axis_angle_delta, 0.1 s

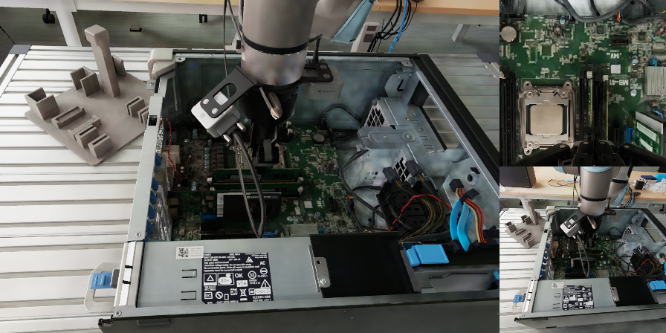R 377 -44 72, 3 0 -100, 100 0 3, 1. Camera 741 -111 486, -66 10 -75, 7 100 7

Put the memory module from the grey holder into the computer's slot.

position: 0.0 -0.1 -0.2; rotation: -0.13 -0.23 -0.96 0.1; gripper: 0.0
